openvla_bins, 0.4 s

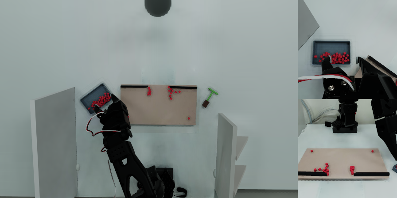R -115 3 675, -22 -59 78, 81 -56 -19, 43. Camera 695, -3 16 -99

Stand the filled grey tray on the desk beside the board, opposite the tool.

142 145 112 131 132 129 101
